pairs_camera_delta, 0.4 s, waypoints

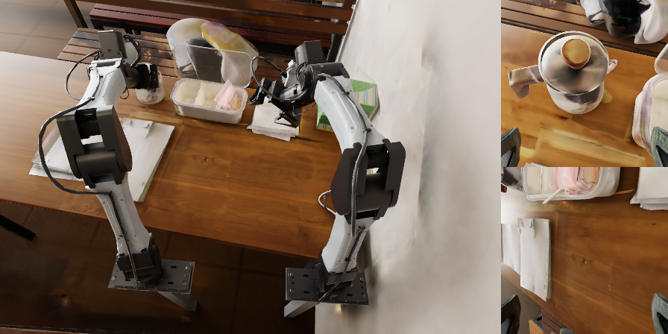R 40 -155 812, -62 13 77, 75 40 53, 97. L -348 -276 927, -6 -23 97, 100 -6 5, 97. Camera 823, 3 -52 -86

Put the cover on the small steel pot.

R: position x=+0 y=+0 z=+0 grip=+1 | L: position x=+4 y=-2 z=-48 rotation rx=+5.6 ry=-0.9 rz=+0.7 grip=+1
